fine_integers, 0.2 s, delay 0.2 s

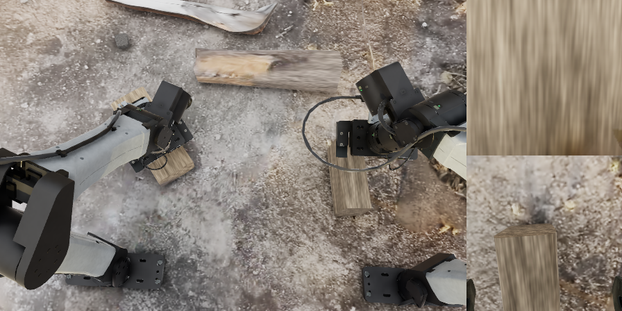R 265 -191 131, 26 -3 -97, 1 -100 3, 97. L 281 254 28, 27 20 -94, 60 -80 0, 98. Camera -2 61 768, 34 2 -94, 5 -100 0
26531,-19090,13113,30862,171,4059,9738,28136,25388,2801,-28367,-9561,-4993,9820

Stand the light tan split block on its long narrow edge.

26582,-19062,13126,30868,169,4085,9820,28084,25511,1805,-28380,-9530,-4894,5771
